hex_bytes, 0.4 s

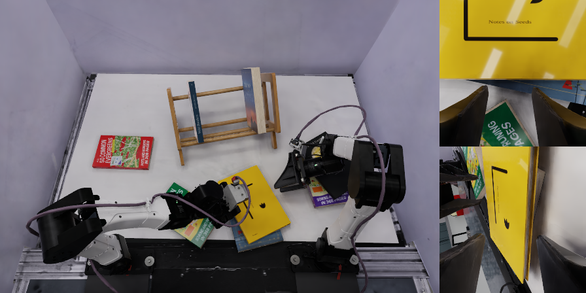R 202 893 381, -89 46 -3, 44 87 20, 60. L 31 899 305, 69 65 33, 42 1 -91, 48. Camera 953, 0 86 51, 100 0 0

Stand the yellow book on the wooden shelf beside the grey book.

7F38047FE7FD8038025758077FE8007F77F77FD772
